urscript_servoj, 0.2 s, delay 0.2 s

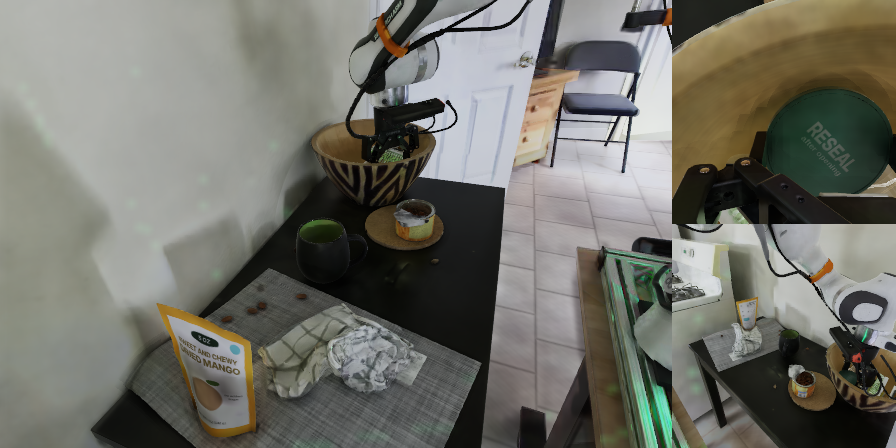R joints -10 37 -22 -100 17 128 -1, 558 -311 88, -9 5 -99, 63 78 -2, 86. Camera 296 565 531, 36 -75 -55, -91 -41 -4
servoj([-0.1690, 0.6411, -0.3833, -1.7437, 0.2939, 2.2399, -0.0190])
rq_move(7)

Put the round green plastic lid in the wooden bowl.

rq_move(0)
